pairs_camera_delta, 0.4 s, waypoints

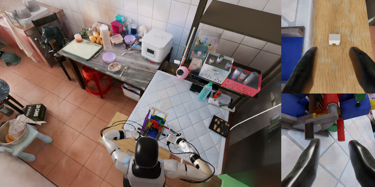R 221 298 1104, -44 -35 82, 43 -89 -15, 39. L 54 399 1119, 63 67 40, -46 73 -50, 45. Camera 1199, 2 -57 -82

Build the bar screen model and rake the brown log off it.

R: position x=+9 y=-10 z=+0 rotation rx=+1.7 ry=+1.6 rz=-3.4 grip=+1 | L: position x=+0 y=+0 z=+0 rotation rx=-0.1 ry=+0.0 rz=+0.0 grip=+1
